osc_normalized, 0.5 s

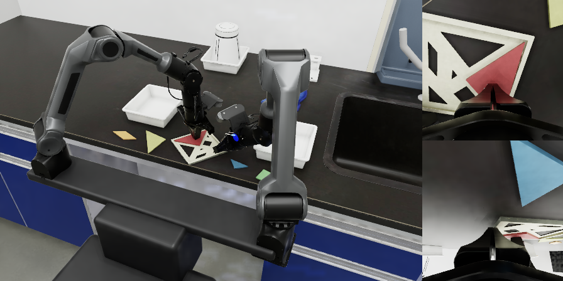R 319 -64 23, 37 67 -65, -88 48 0, 0. L 320 37 20, 7 -4 -100, 46 89 0, 0. Camera -515 -365 730, 72 30 -62, 39 -92 0

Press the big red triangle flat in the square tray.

[0.000, 0.000, 0.000, 0.000, 0.000, 0.000, 1.00, 0.010, -0.004, 0.065, -0.018, -0.017, 0.000, 1.00]
